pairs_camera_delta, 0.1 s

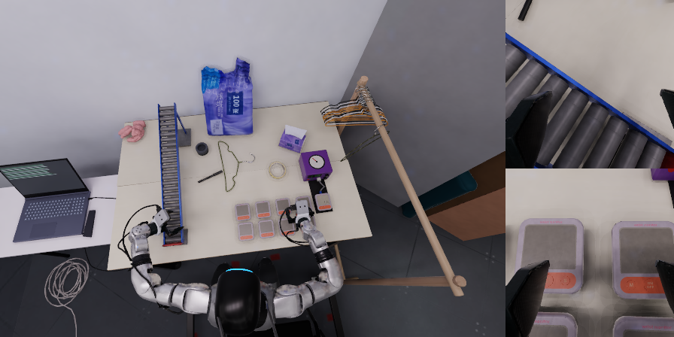R 200 182 1107, -11 -39 91, 99 -13 6, 82. L -332 223 1051, 62 -15 77, 61 71 -35, 82. Camera 1145, -2 -42 -91

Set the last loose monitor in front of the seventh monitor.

R: position x=+9 y=-7 z=-6 rotation rx=+1.0 ry=+1.0 rz=+1.2 grip=+1 | L: position x=+0 y=+0 z=+0 grip=+1
